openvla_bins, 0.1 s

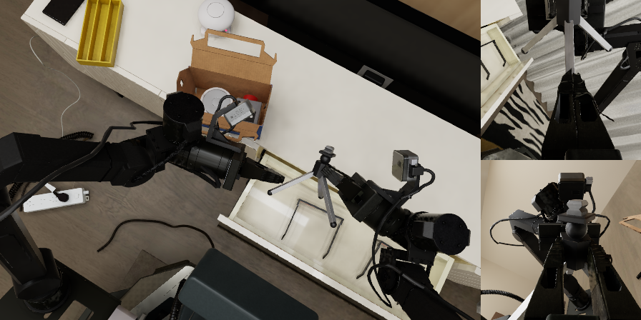R 134 15 561, -79 -60 -12, 5 -26 96, 22. L 60 32 569, 95 32 1, -8 28 -96, 0. Camera 869, 0 -18 -98

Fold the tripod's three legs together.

128 128 128 128 128 128 19 133 132 128 128 128 128 0
